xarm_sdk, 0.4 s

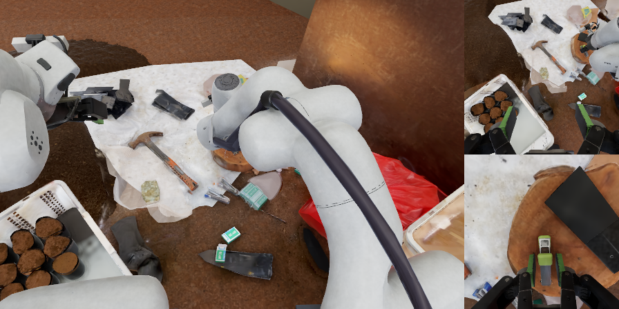R 656 7 82, 15 -1 -99, 50 -86 8, 33. L 347 302 588, 49 -2 -87, 4 -100 5, 88. Camera -111 17 1144, 55 -2 -83, -3 -100 0
right.set_servo_cartesian([656.1, 6.7, 82.0, 175.4, -7.0, 30.6])
right.set_gripper_position(318)
left.set_servo_cartesian([347.1, 301.7, 588.4, 176.9, -29.1, 3.9])
left.set_gripper_position(850)

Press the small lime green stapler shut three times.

right.set_servo_cartesian([656.8, 11.5, 120.4, 175.8, -6.3, 30.6])
right.set_gripper_position(320)
